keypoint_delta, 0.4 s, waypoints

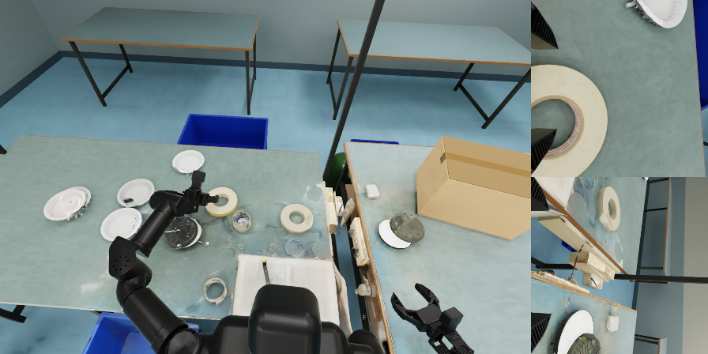R 512 946 298, -30 27 92, 95 -1 31, 94. L -252 1033 747, 16 74 65, 97 0 -23, 80. Camera 1087, 2 76 65, 100 -3 0

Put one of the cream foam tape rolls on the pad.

L499517508505499498496499500
